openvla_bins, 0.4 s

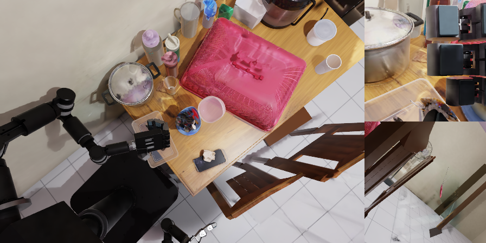R 184 530 1045, 65 -62 43, -71 -70 7, 114, tips -112 -40 144, -162 -174 130, -136 -195 131, -110 -215 123. L -140 45 1116, -28 -53 80, 74 -65 -17, 0, tips -113 75 123, -93 91 109, -56 89 99, -33 107 98. Camera 1286, 0 -12 -99

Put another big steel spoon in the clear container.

128 128 128 128 128 128 255 128 128 128 128 128 128 128 128 128 128 128 128 128 129 144 128 128 128 0 128 128 128 128 128 128 128 128 128 128 128 128
